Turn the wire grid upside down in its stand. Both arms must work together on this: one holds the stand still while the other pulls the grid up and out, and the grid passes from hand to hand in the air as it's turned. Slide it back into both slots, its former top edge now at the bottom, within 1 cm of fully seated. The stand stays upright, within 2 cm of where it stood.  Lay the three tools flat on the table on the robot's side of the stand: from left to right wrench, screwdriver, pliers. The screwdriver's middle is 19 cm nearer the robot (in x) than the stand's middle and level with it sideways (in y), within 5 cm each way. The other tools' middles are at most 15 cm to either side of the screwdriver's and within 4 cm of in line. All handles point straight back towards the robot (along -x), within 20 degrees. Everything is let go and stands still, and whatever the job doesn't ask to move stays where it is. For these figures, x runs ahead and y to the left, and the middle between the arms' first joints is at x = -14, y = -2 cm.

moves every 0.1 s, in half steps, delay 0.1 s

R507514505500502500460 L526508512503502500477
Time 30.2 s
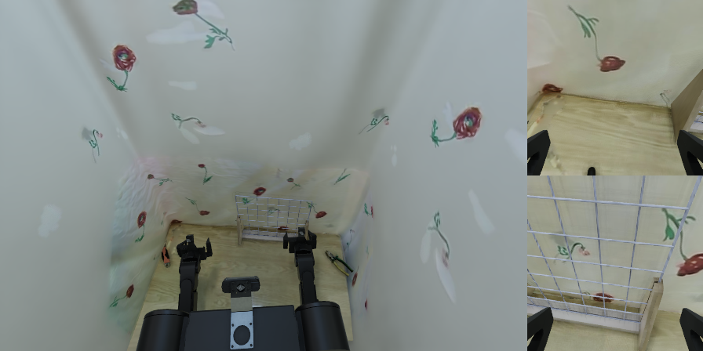C549 R537764394495536593600499505099e554776278 L421768386494540591600499507099e418776269

R515534508499504499460 L551516527506504500477
R519548510496506501464 L577528536504508499488
R517544507494504500485 L561522529503506497500
R521544506494504500500 L553516530504504499500
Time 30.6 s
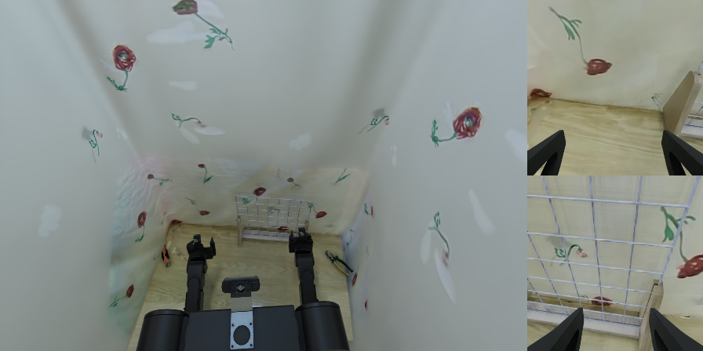C549 R538767396496534594600499504048e554776278 L431771390497536593600498505076e423777271

R522548507494506500500 L557518535507504502500
R525558507492508499500 L580526542506508498500
R517546504494504500500 L558520529501506499500e508500530
R518544505494504500500 L554518527503506500500e501500531
